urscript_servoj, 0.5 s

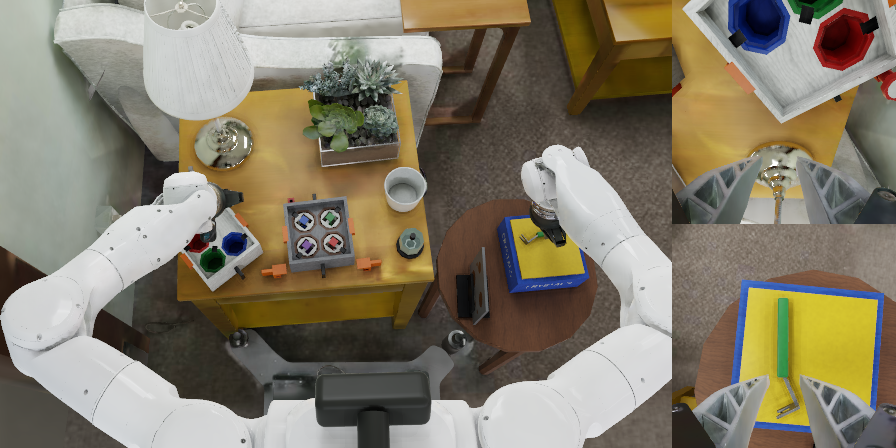R joints -14 -31 -6 -76 168 -13 -70, 444 -425 150, 3 -24 -97, -99 -13 1, 30. L joints 3 -31 24 -92 53 -26 -39, 533 288 169, 42 3 -91, -8 100 0, 25. Camera -11 26 1423, 35 0 -94, -4 -100 -1
servoj([-0.2524, -0.5492, -0.1071, -1.3334, 2.9262, -0.2183, -1.2272]) # right
rq_move(183) # right
servoj([0.0481, -0.5483, 0.4241, -1.6075, 0.9247, -0.4513, -0.6828]) # left
rq_move(195) # left

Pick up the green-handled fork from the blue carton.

servoj([-0.3572, -0.5974, -0.0497, -1.2397, 2.8940, -0.1875, -1.1735]) # right
